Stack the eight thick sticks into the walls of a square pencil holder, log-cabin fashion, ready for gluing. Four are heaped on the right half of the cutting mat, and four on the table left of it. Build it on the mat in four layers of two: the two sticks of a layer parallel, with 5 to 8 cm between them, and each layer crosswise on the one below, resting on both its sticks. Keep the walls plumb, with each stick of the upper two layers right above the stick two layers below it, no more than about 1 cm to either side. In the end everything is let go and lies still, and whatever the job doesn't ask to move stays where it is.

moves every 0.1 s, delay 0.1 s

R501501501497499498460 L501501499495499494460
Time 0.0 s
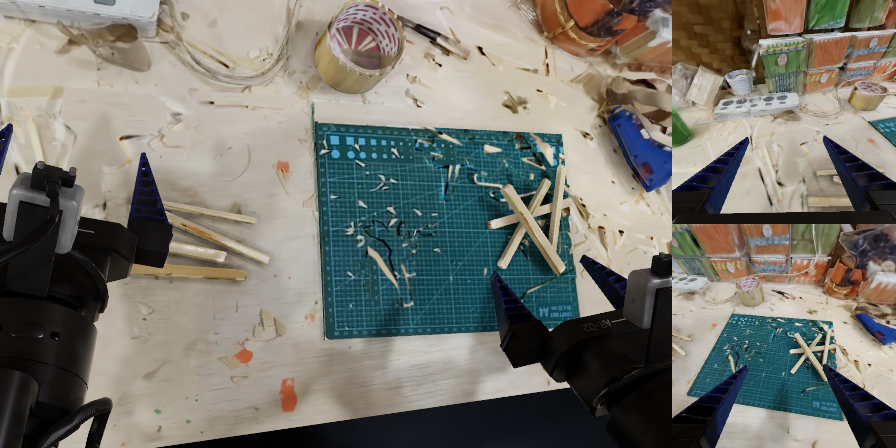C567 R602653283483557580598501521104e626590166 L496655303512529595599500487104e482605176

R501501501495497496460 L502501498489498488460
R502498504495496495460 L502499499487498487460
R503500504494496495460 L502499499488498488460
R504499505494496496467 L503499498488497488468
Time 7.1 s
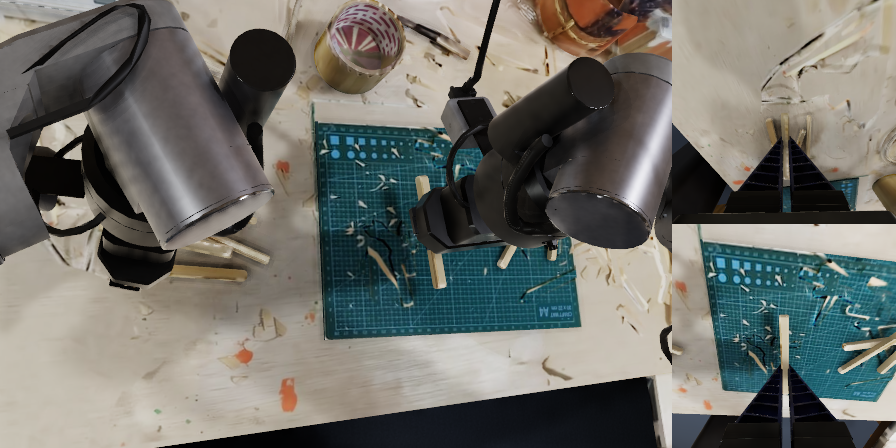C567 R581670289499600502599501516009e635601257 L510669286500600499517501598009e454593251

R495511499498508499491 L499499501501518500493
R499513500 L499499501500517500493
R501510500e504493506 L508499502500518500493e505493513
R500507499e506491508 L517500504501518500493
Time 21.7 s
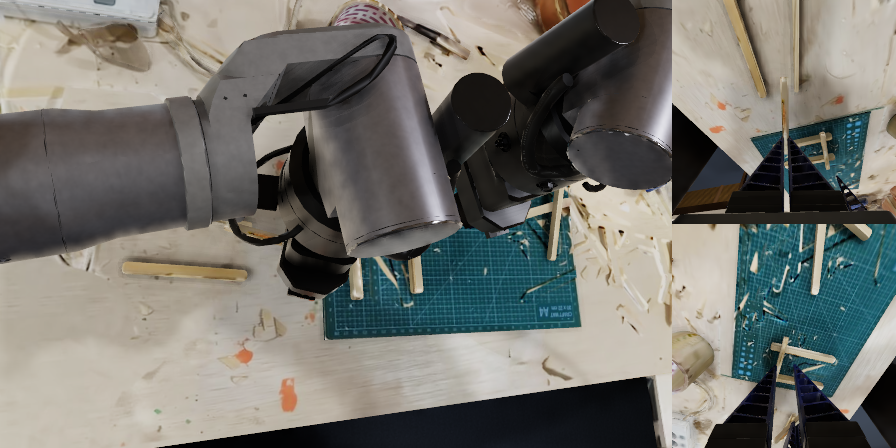C567 R579664300501600502534502406024e639589267 L549666284511599498519500598007e477593267

R533498498501489499500 L537499495499495500494
R534498498501488499500 L533500497500494501494
R535499497500487499500 L533500497500494500494
R532500498500489499500 L529501497500495500494
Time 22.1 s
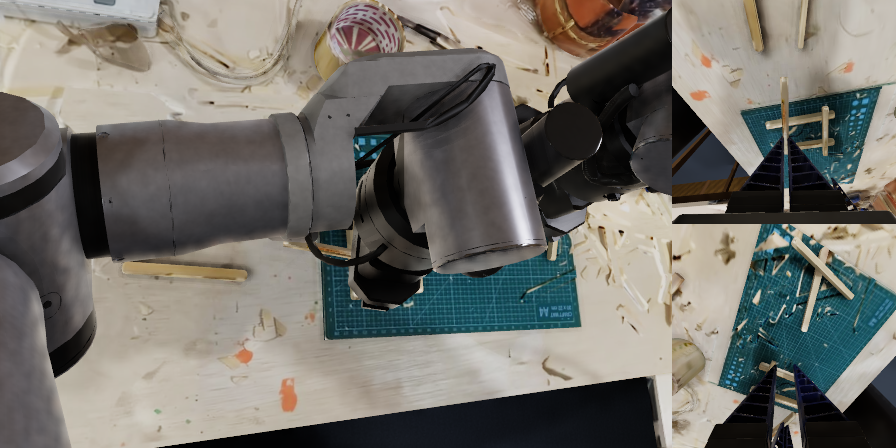C567 R593663299502600504551503414024e649584263 L563665283511599498510500599007e489596269

R532500498501488499500 L524504497500494501494
R534500497501486499500 L521508497500493501494
R528500498501489499500 L516507498500495500494
R525500498501488499500 L512508498500494500494
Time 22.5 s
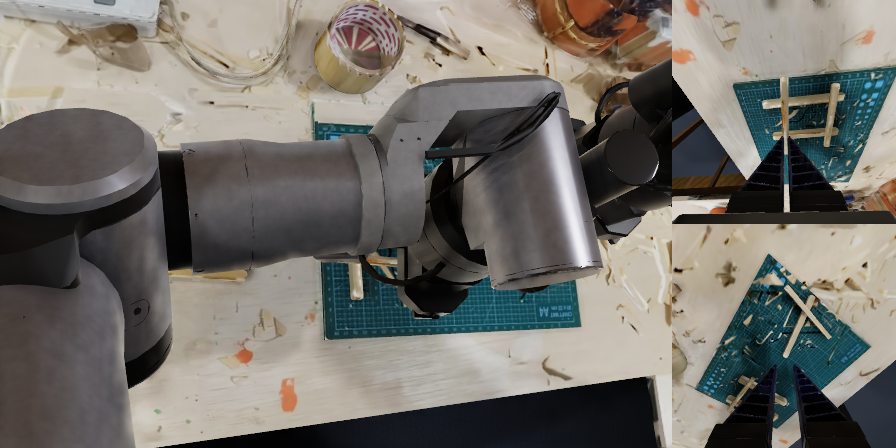C567 R607663299503600506567503425024e657578258 L573667282511599500501500600007e499597268

R526500498501484499500 L511510499500491500494e510497501
R525501498501483498500 L508512497499495500494e506496503
R520501498501483498500 L502512500
R516501497501482498500 L500509499
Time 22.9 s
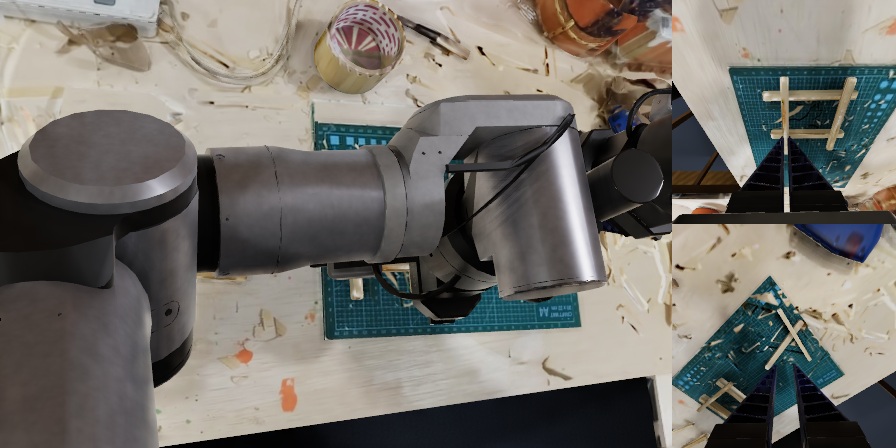C567 R616663299503600509583503444024e662574254 L576671282511599500492501600007e502596269

R514500498501482498500 L501506499
R510501498501482499500e504498493 L501503499500501500516
R509501498501483499500e504499493 L501501499500501500516
R507500499501483498500 L501491499500501500511e499490508
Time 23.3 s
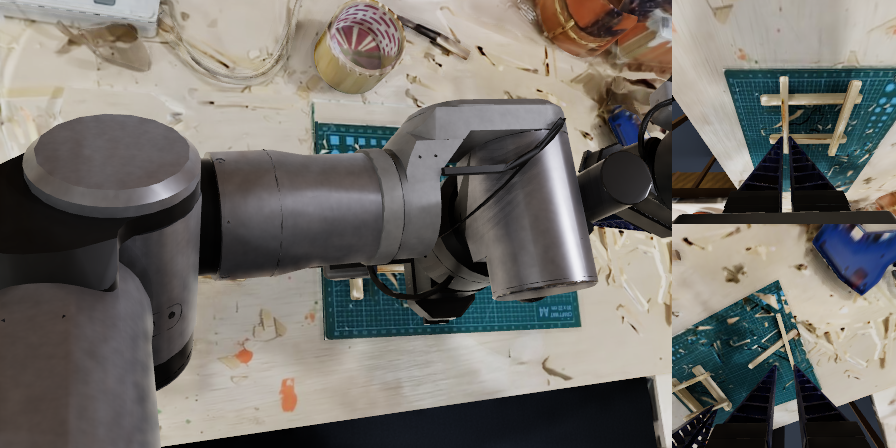C567 R621663298502599511595502468024e665571252 L576673282511599500492501600015e502596269

R506499501501482498500 L501482499e498486512
R503500500501490499500 L493482504501502500505
L483487504501504501505
L473491507501504502500
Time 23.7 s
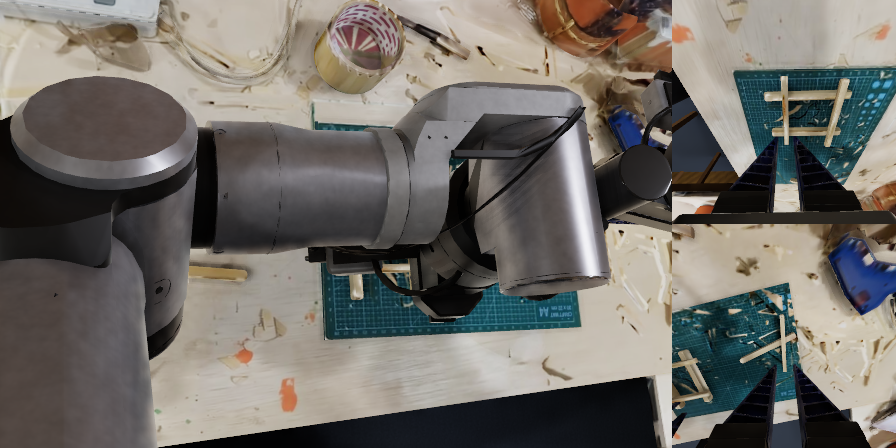C567 R623663298501599513599500486024e666570251 L574667282510599500494501600024e500593272

L469492507500504501500
L476495506
L476497505500502501500
L471497505500504501500
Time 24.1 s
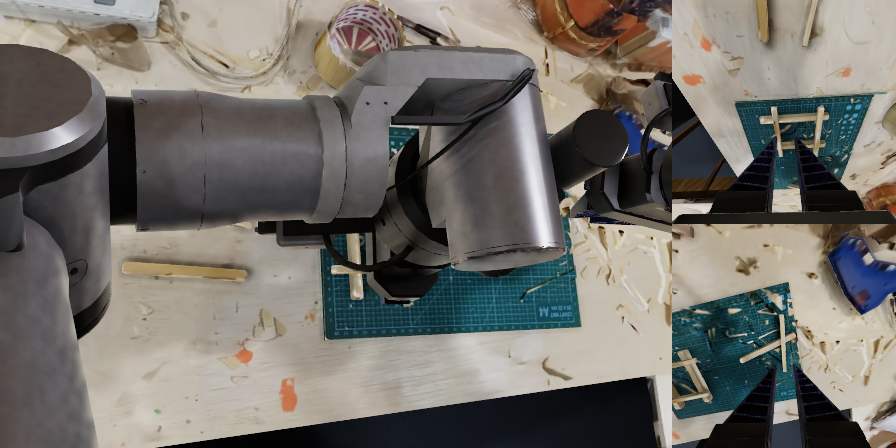C567 R623663298502599513599500486024e666570251 L562664285508600500499500600026e490591273

L472498506500503502500
L474498506500503501500
L470499506500503501500
L472500507500502501500
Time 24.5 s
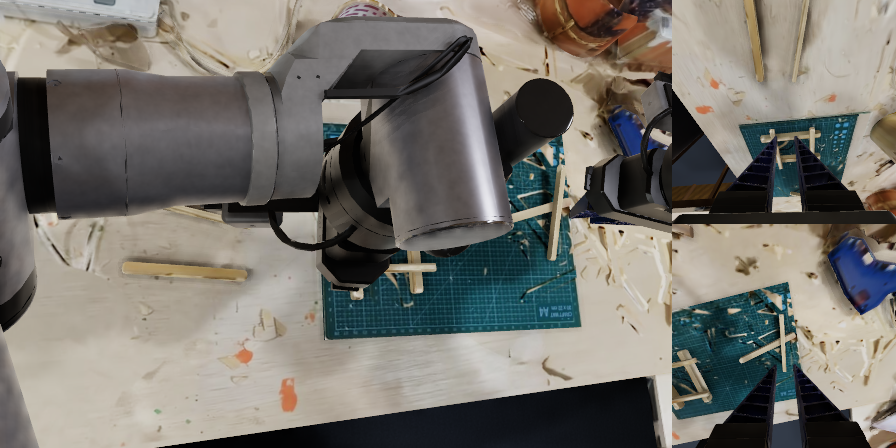C567 R623663298502599513599500486024e666570251 L550664288506600500503500600026e481588272

L474500505500503500500
L470500507500503501500
L472500506500502501500
L478499505500503500500e484500492
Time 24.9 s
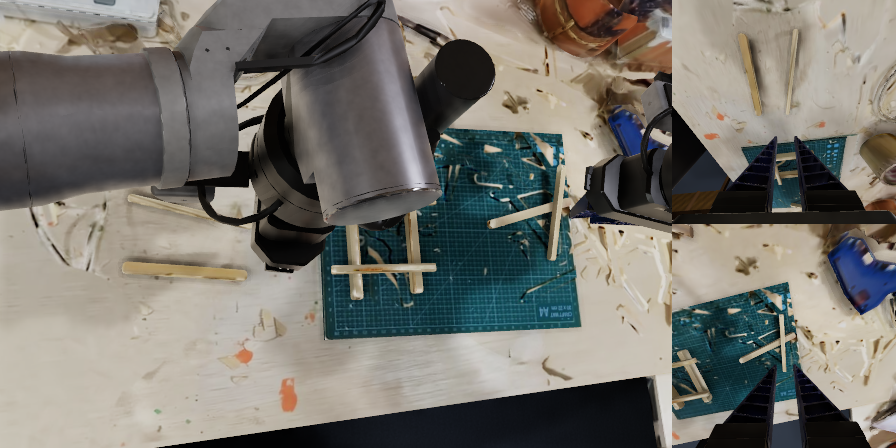C567 R623663298502599513599500486024e666570251 L537664290504600500507500600026e471586270

L479500505500503501500e485500492
L480500505
L486500503499502500500
L490500502499502500500
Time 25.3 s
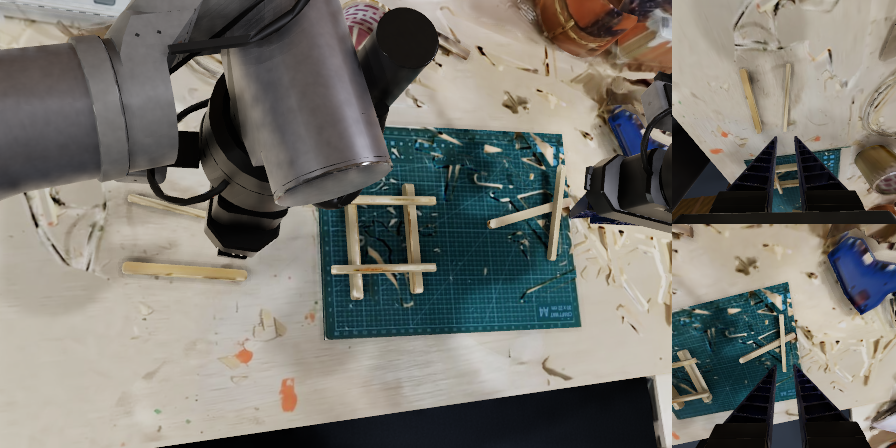C567 R623663298502599513599500486024e666570251 L529664292503600500510500599026e465585268

L490500503500502501500
L491500502
L493500501
L495500501500501500500
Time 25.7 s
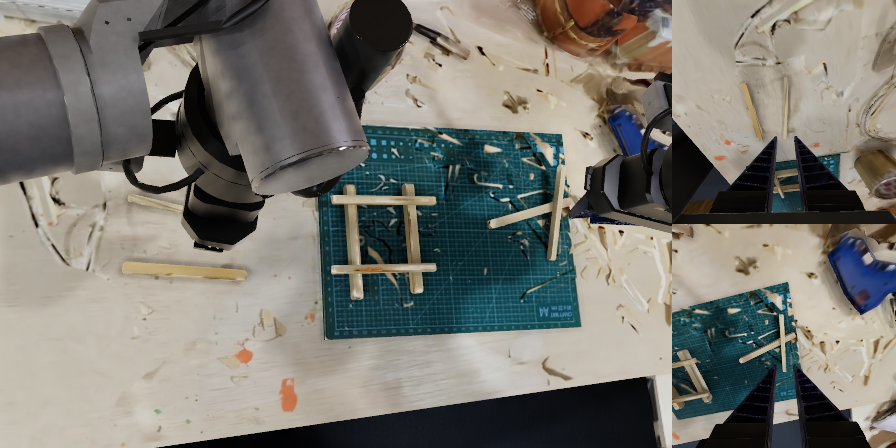C567 R623663298502599513599500486024e666570251 L524664293501600499512500599026e463583267

L497500501
L497500501500502500500
L496500501500503500500
L496500501500503501500
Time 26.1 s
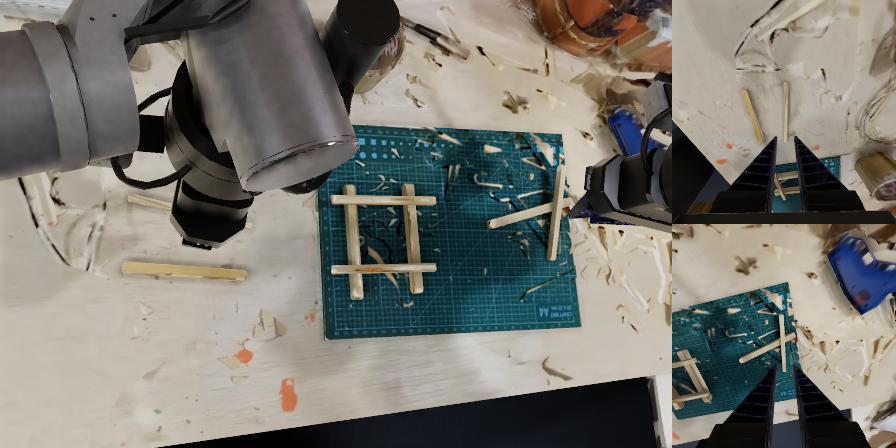C567 R623663298502599513599500486024e666570251 L522664294501600499514500599026e461583267

L497501501
L499501500
hold
hold
